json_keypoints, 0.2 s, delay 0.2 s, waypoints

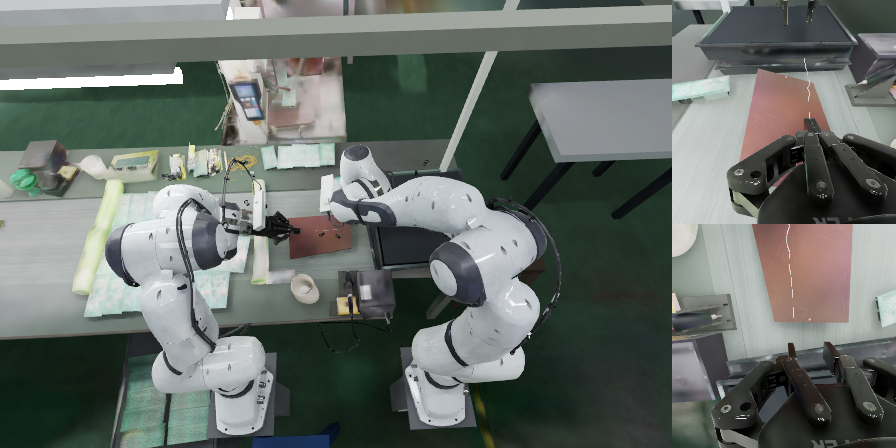R 487 -70 161, 0 -1 -100, 100 -4 0, 37. L 475 134 108, 5 -88 -47, -100 -6 0, 1. Camera -132 3 1217, 49 -1 -87, -4 -100 -1
{"right": {"points": [487.7, -69.5, 280.6, 458.9, -69.2, 160.6, 515.6, -71.2, 160.5]}, "left": {"points": [468.9, 239.6, 164.3, 464.3, 133.3, 107.8, 485.4, 134.5, 107.8]}}

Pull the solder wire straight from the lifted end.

{"right": {"points": [484.4, -90.7, 300.7, 456.2, -90.1, 180.6, 513.5, -91.9, 180.8]}, "left": {"points": [455.8, 244.9, 166.6, 452.8, 138.5, 110.2, 472.9, 139.9, 110.2]}}
